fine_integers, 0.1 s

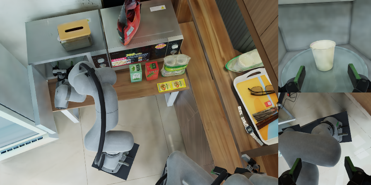R 18 -332 447, 3 35 -94, -24 -91 -35, 86. L 414 757 120, 92 40 -5, 40 -92 -1, 85. Camera -111 11 1589, 32 12 -94, 35 -94 0
1837,-33175,44669,-27614,3441,191,8560,41421,75656,11994,-20479,-4133,-19456,8538

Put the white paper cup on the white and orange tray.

1851,-33179,44664,-27614,3438,196,8560,41923,76319,11442,-20616,-4379,-19303,8556
